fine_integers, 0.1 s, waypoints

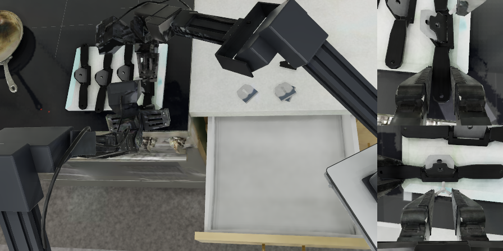R 509 12 70, 6 26 -96, 93 -37 -4, 23. L 447 63 27, 67 -28 -69, -38 -93 0, 24. Camera 2 3 850, 39 -2 -92, -42 -90 -16
50901,1247,7020,-24413,-16406,-2955,2279,44711,6343,2747,26983,-5294,11632,2358

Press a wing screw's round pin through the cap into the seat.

50754,2104,6778,-24231,-16590,-2995,1944,44717,6332,2754,26982,-5276,11607,1236
